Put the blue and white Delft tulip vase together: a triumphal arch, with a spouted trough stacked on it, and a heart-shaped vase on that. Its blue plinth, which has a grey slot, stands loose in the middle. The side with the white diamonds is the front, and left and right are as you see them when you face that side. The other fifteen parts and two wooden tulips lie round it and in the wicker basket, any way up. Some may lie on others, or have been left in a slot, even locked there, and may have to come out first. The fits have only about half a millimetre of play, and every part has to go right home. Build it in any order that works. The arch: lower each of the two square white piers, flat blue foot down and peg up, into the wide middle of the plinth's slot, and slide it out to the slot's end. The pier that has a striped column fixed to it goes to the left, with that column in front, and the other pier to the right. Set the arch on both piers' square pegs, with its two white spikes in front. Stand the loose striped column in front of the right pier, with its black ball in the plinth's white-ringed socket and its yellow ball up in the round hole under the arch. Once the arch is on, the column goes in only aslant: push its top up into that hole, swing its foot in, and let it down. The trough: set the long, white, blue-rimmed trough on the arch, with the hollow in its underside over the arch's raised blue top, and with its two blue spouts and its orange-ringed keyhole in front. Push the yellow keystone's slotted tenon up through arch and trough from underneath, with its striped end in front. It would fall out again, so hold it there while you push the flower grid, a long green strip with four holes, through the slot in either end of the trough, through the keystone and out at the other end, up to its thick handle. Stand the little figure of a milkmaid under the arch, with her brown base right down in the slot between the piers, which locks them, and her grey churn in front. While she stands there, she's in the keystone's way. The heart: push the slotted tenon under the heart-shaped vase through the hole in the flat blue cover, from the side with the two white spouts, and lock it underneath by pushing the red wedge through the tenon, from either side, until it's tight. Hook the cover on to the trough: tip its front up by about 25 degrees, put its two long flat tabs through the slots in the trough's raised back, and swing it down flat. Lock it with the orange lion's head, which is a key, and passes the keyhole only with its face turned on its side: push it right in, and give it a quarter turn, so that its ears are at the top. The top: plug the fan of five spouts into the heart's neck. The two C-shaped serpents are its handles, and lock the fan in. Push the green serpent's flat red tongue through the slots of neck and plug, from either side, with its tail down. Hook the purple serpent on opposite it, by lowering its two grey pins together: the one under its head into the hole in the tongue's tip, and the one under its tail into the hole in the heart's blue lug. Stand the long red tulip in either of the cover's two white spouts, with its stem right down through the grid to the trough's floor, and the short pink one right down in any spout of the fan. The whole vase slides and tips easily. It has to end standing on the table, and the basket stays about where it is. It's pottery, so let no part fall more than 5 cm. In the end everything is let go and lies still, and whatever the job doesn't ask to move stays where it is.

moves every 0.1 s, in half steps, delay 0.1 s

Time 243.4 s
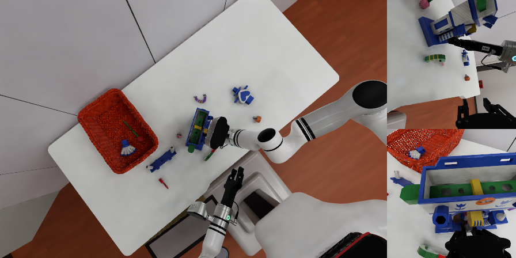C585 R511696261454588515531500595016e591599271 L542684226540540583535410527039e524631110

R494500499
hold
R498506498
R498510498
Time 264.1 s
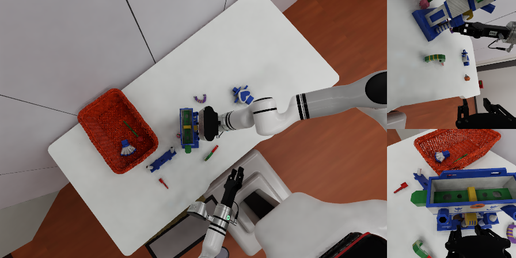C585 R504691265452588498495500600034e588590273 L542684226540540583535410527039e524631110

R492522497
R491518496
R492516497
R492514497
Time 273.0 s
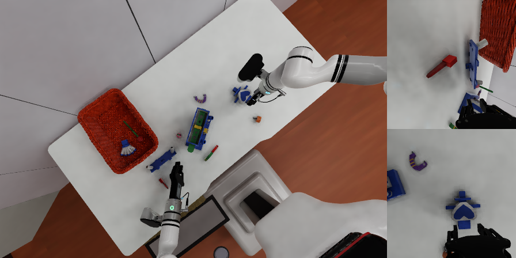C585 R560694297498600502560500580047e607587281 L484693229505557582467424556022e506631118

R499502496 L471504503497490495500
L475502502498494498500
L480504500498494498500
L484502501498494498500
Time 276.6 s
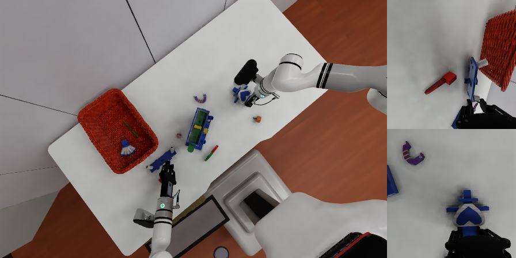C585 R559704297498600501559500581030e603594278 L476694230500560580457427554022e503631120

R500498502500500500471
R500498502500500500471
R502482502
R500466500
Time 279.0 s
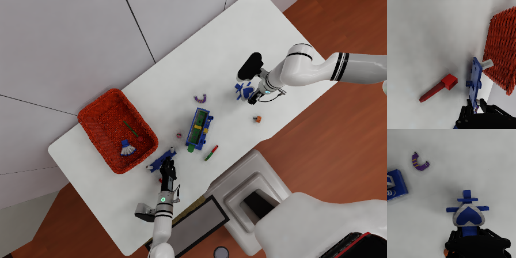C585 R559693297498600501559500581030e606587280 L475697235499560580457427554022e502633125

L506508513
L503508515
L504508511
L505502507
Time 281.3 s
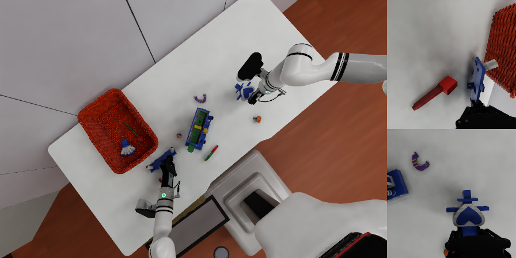C585 R559693297498600501559500581030e606587280 L475699237499560580458427554005e502633127

L504484501
L504466501
L502448498
L503440496
L501462496
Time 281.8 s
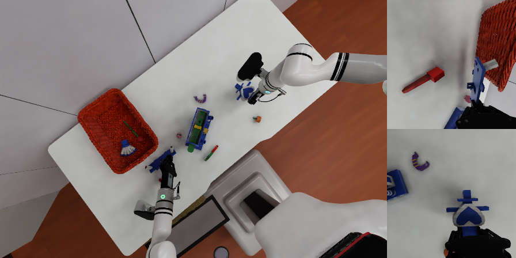C585 R559693297498600501559500581030e606587280 L476691238499559580456428553005e500632125

L499490496
L503504496
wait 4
R489488492497494508490 L506470501503508509496
R477474484495486517490 L507440505505516517496
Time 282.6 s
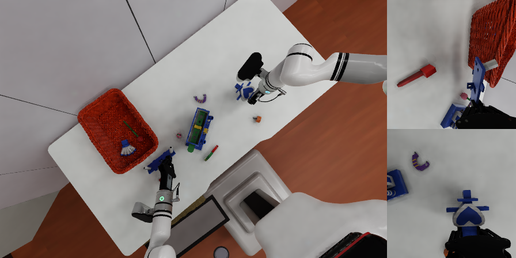C585 R559692296497600500558501582030e607586281 L476687237500559580459427554005e499630123

R478474488495488517490 L501436506507516518496
R482476489495488517490 L503438507507516519496
R476474486494486521490 L506430509506518521496
R480476486495488517490 L504436509505516519496
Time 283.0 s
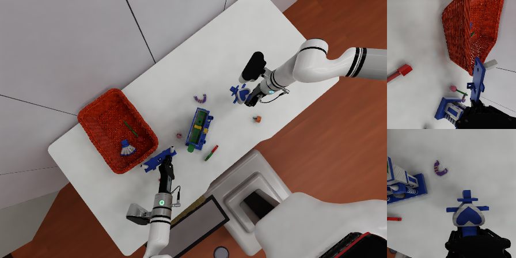C585 R553686293484599495547512587030e613584282 L477674239502556583475420554005e496626120

R482476487495488517490 L503436507505516519496e486488499
R477472484494486521490 L507430507506518521496e484488501
R480476488495488517490 L508436510507516518496
R480476486495488517490 L508436510505518517496
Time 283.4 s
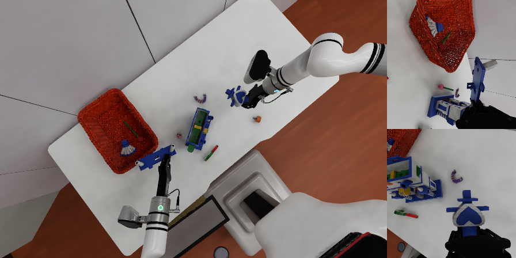C585 R548680290471595489535521591030e620584282 L478661240503553585494415553005e492623120

R477474484494488521490 L506430509506520521496
R480478486496490520490 L506434509507518519496
R480476484497490518490 L507436507505516517496
R477472484496486522490 L506430509506518521496e476478510
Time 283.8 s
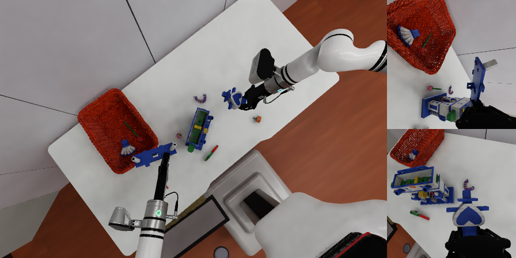C585 R543675286459590483523528593030e625586282 L479648242507550586511414549005e487617120

R478476486496488520490 L506434509507516519496e477482512
R480478484496492520490 L511438508505516517496
R475474479498488522490 L511432508506520521496
R479478482496490520490 L508436510507518519496
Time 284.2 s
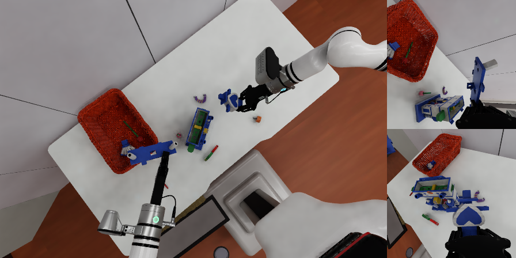C585 R538668283447582478509531595030e629589281 L481634243511547587529415543005e482613122

R474474477498488524490 L508440510506518521496
R468466474499486530490 L508436510509520528496
R463462471498486532490 L510440512513520531496
R465464471498486532490 L510454512511522528496e490498521
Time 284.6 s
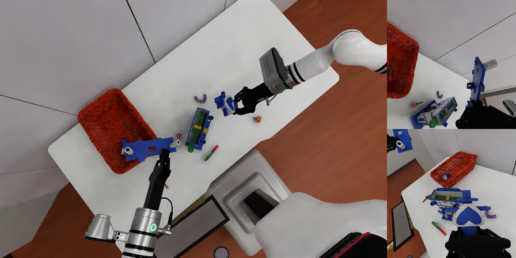C585 R531661279435570472492531595030e632594279 L482621245515544588550420532005e477607124

R465464471498488532490 L512464512511520528496e494506521
R465464471498488532490 L512466514515518527496
R465462471500488533490 L514472513515520529496
R465462471500490535490 L512472512513520527496
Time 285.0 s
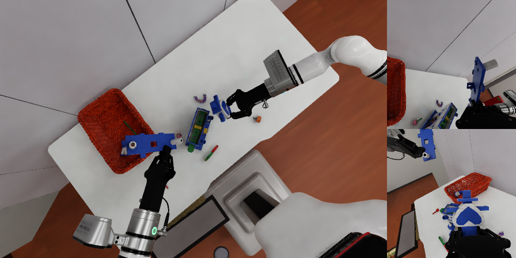C585 R523651273422551464473524593030e632603275 L484614248519539590574434514005e476608128

R465462471500492535490 L512472512513520527496
R465462471500492535490 L512472512515518527496
R463460471502492535490 L512472512515518527496
R463460471502494535490 L512472512515520527496
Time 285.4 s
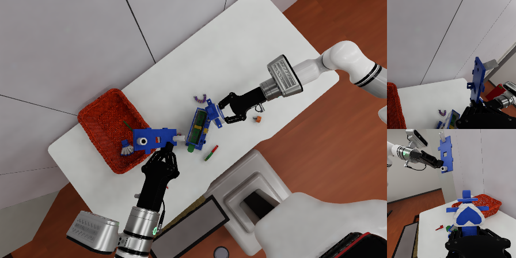C585 R516643269414533460463514592030e630611271 L486609249523535591586449498005e475608131

R463460471502494535490 L512474512515518527496
R463460471502496535490 L512476512513518527496
R463460471502496535490 L512480512515518527496
R465458469502494535490 L512480512517516528496
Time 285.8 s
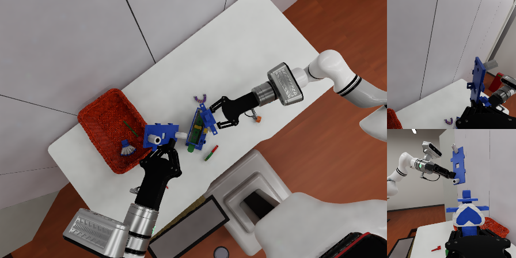C585 R509635264410511458458499591030e624619266 L487605252528531591594470482005e475609135

R477476480500496520490 L514486513517516528496
R492492488497498506490 L512488512517516528496
L512492512518514526496
L512492512520512526496e514530523
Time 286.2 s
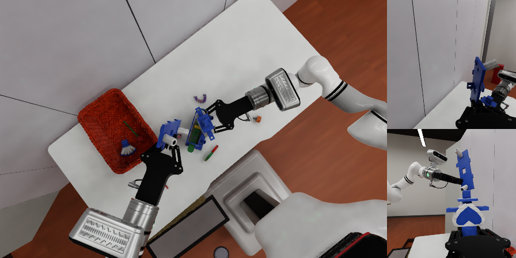C585 R505631261410501456456493590030e619622263 L489603254532526591595495468005e476612138

L512494512520512526496e516530523
L514498513519514528496
L512498512519514528496
L512496510520514526496
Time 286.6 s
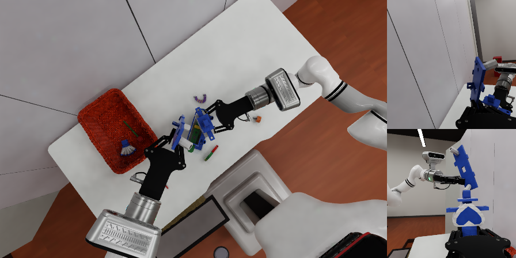C585 R505631261410501456456493590030e619622263 L491602256535521591589522461005e478617142

L512494510520514526496
L512494512520512526496
L514496513520512526496
L514496511520512526496
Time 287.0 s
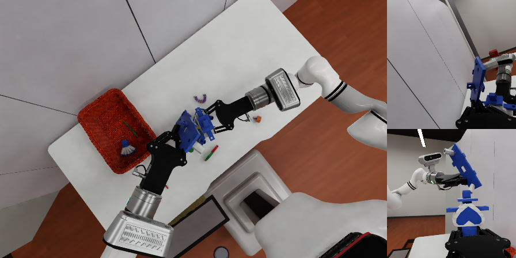C585 R505631261410501456456493590030e619622263 L493602259540515590576550458005e480620146

L512494510522512526496
L512494512522510526496
L512496512522508524496
L512496510524508527496
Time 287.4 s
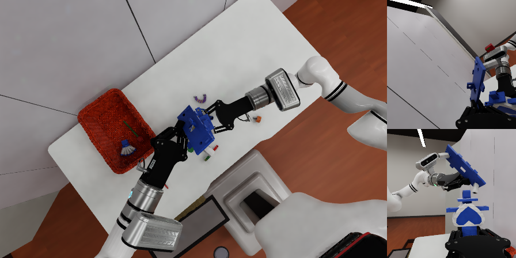C585 R505631261410501456456493590030e619622263 L495602261543511589562569462005e482623149

L512496510524508527496
L514494513524508525496
L514494513524508525496e519516530
L512494510524508525496
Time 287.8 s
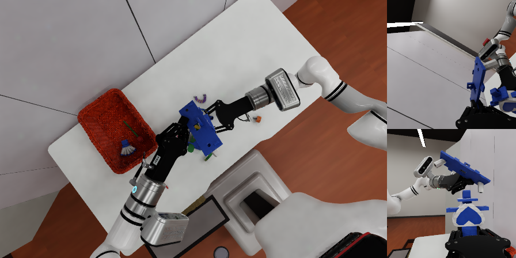C585 R505631261410501456456493590030e619622263 L497602263546505588543586473005e485625153

L514498513522508524496
L514496513522506524496
L514494511524506527496
L512494510524508527496
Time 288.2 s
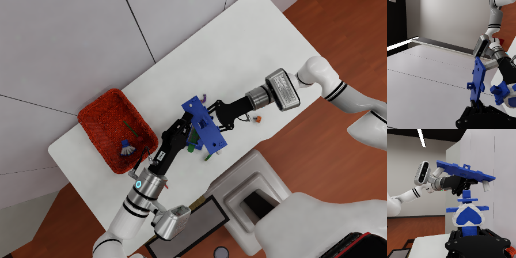C585 R505631261410501456456493590030e619622263 L499602265550500587522597487005e487627158

L512496510524508525496
L512496510524508525496
L511504508514506515496
L505510505506502503496
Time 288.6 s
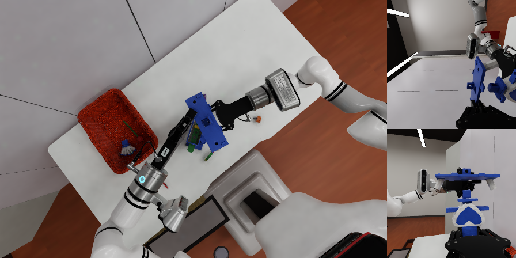C585 R505631261410501456456493590030e619622263 L500602267554496584502600503005e488627162

L504512503
L502512500502502500496
L502512500
L502512500502500500496
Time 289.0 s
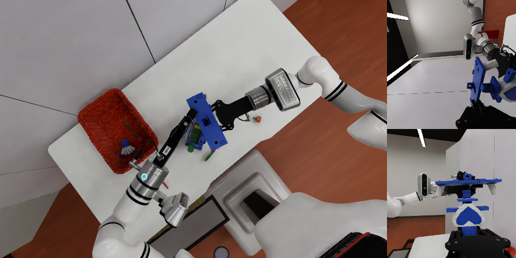C585 R505631261410501456456493590030e619622263 L501605268555496583500600505005e489628162

L504510501
L502506500
hold
hold
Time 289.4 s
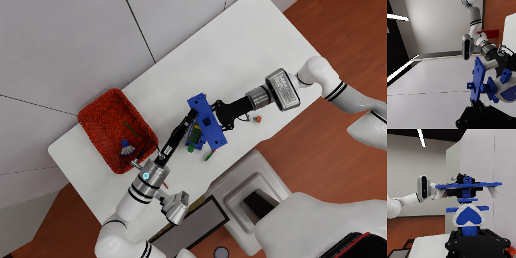C585 R505631261410501456456493590030e619622263 L501606268555495583500600506005e490628163

hold
L500502500500502500496
L502502498
L502502498
L502504498
L502510500
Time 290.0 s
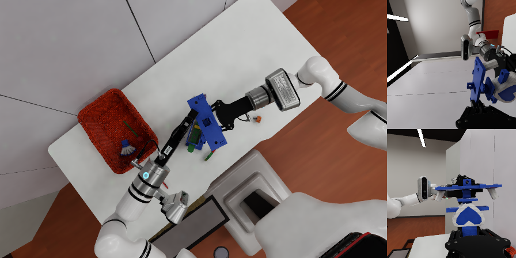C585 R505631261410501456456493590030e619622263 L501608268556495583500600506005e490628163

L502512500
L500506500
hold
hold
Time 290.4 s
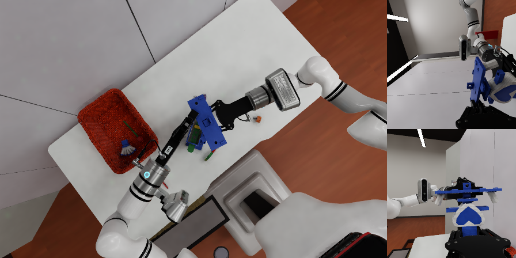C585 R505631261410501456456494590030e619622263 L501609268556495583500600506005e491629163

hold
L500504500
L500510500
L500510500
L500512500
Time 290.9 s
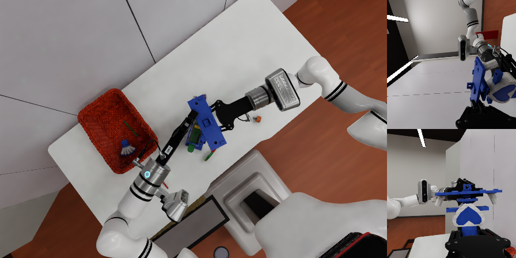C585 R505631261410501456456494590030e619622263 L501610268556495583500600506005e491629163

L500514500500502500496
L500512500
L500504502
hold
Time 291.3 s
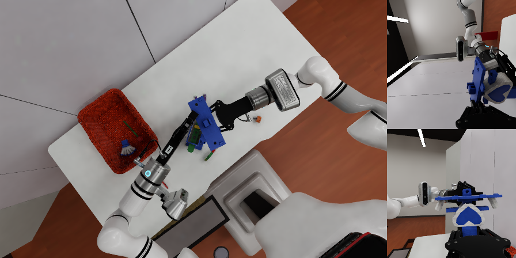C585 R505631261410501456456494590030e619622263 L501613268557495582500600506005e491629163

hold
hold
L500500500502500502518
L500500500500500502518
L500500500500500500514
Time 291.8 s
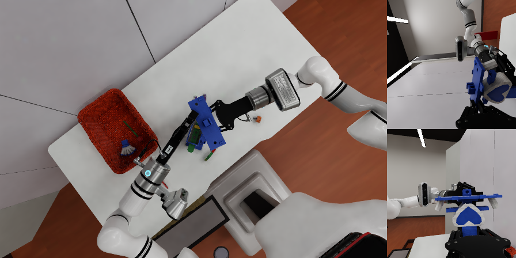C585 R505630261410500456456494590030e619622263 L501613268557495582500600506013e491629163

hold
hold
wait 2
L492500488
L486500477
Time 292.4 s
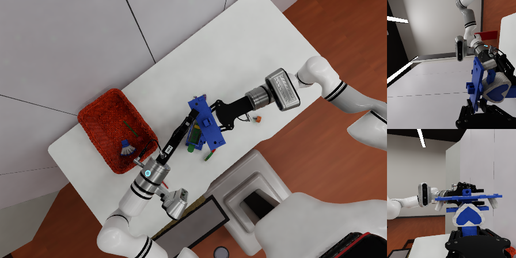C585 R505630261410500456456494590030e619622263 L501613268557495582499600506022e491629163

L480504474
L482504478
L485504481
L487502483
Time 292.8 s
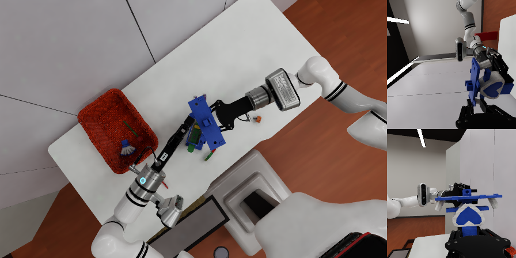C585 R505630261410501456456494590030e619622263 L498613263557495582500600507022e490629161

L488502486
L488502488
L490502486
L490502486
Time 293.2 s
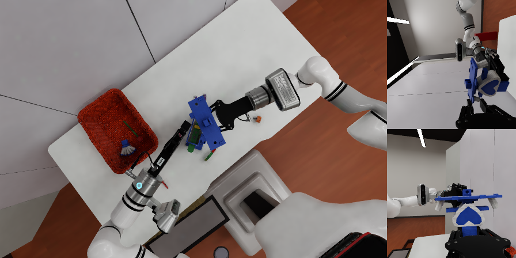C585 R505630261410501456456494590030e619622263 L496613261557495582500600507022e489628159

L493502493
L496502497
hold
hold
